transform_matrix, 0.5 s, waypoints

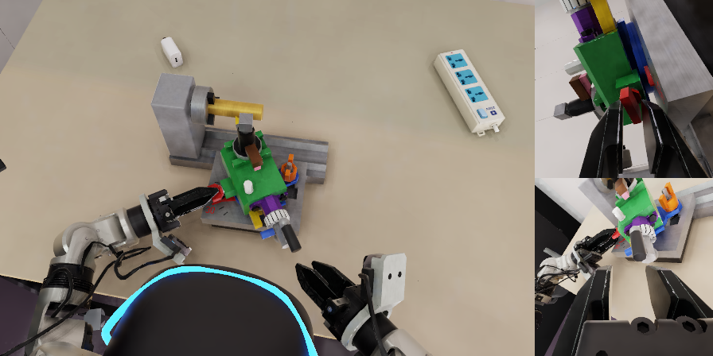R 213 -47 150, 57 77 -31, 47 -61 -64, 29. L 310 132 79, 65 -76 0, 26 23 -94, 16. Camera 46 -38 710, 44 13 -89, 28 -96 0
right matrix: 0.674 0.473 0.567 0.213 -0.218 -0.606 0.765 -0.047 0.706 -0.639 -0.306 0.150; gripper: 0.029
left matrix: -0.710 0.264 0.653 0.310 -0.612 0.228 -0.758 0.132 -0.349 -0.937 0.000 0.079; gripper: 0.016

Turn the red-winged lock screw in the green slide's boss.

right matrix: 0.674 0.474 0.566 0.213 -0.216 -0.606 0.765 -0.047 0.706 -0.638 -0.307 0.150; gripper: 0.030
left matrix: -0.713 0.268 0.648 0.289 -0.609 0.220 -0.762 0.156 -0.347 -0.938 0.006 0.081; gripper: 0.045
